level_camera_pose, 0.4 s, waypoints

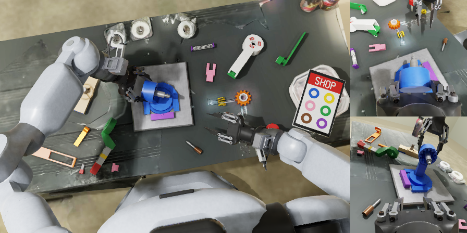R 103 1404 215, -79 51 34, 19 -33 92, 43. L -84 1378 305, 55 82 -14, -24 -1 -97, 64. Camera 1500, 0 99 16, 100 0 0
R526851304421551534519467592043 L479845326555582486476499403064

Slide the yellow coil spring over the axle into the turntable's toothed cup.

R530854303426545550546479586043 L479844327555582486476500403022
